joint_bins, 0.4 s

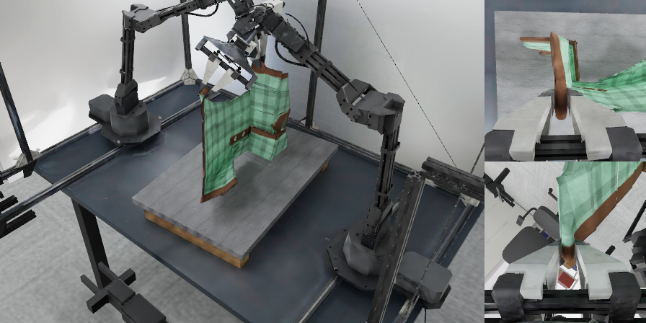R joints 2 5 -32 36 91 74, -144 -54 441, -62 29 -73, 30 -78 -56, 12. L joints 18 12 -38 -6 91 9, 124 2 390, 0 -45 -89, -99 -11 5, 12. Camera -827 -729 989, 60 50 -62, 64 -77 0

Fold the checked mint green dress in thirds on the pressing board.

138 130 122 110 98 168 0 129 126 125 140 141 72 0
